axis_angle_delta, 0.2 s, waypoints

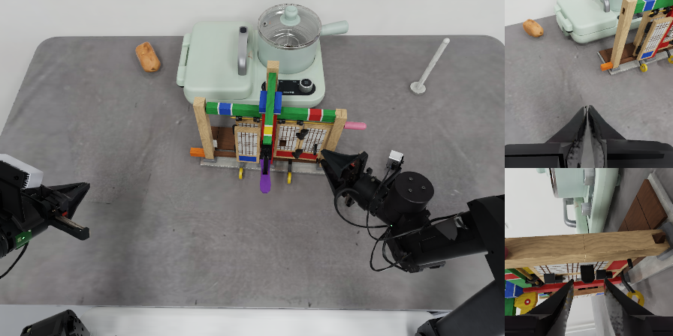R 359 -146 99, 76 63 -15, -13 -7 -99, 30. L 236 285 202, 75 -34 -57, -41 -91 0, 0. Camera -2 -1 702, 49 1 -87, 1 -100 0

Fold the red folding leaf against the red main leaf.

right position: 1.4 1.2 0.0; rotation: 0.41 -0.91 0.03 0.4; gripper: 3.1
